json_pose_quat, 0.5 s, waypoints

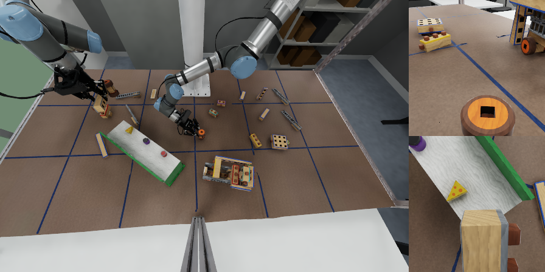R 417 -455 312, 0 0 -100, 30 -95 0, 44. L 489 23 52, 42 75 -51, 88 -48 0, 31. Camera 857 1 809, -41 7 -91, 6 100 5
{"right": {"position": [0.417, -0.455, 0.312], "rotation": [0.001, 0.988, 0.151, -0.001], "gripper": 0.044}, "left": {"position": [0.489, 0.023, 0.052], "rotation": [0.251, -0.747, -0.443, -0.428], "gripper": 0.031}}

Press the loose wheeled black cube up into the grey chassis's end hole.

{"right": {"gripper": 0.004}, "left": {"position": [0.487, 0.032, 0.093], "rotation": [0.175, -0.781, -0.456, -0.391], "gripper": 0.000}}
